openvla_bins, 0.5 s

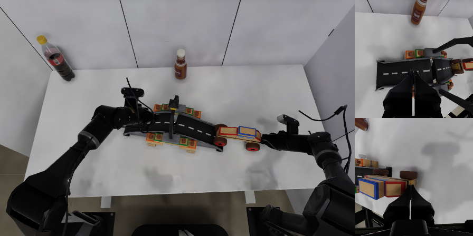R 325 86 843, -45 3 89, 86 28 43, 0. L -103 -13 803, 37 -4 93, 93 11 -36, 0. Camera 852, 0 -43 -90

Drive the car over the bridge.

94 125 134 128 128 129 0 128 128 128 128 129 129 0
